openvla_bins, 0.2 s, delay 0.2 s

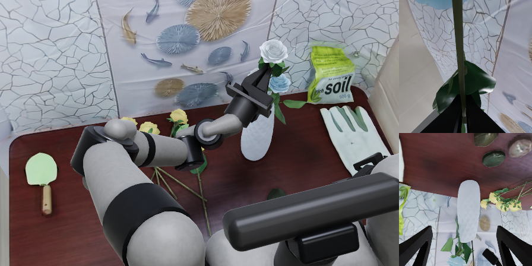R 320 95 1071, -45 -5 89, -76 54 -36, 69. L 146 -138 1027, 55 -83 11, -83 -51 23, 4. Camera 1138, 0 -55 -83

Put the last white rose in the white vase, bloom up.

128 128 128 128 128 128 198 125 138 146 129 128 128 0
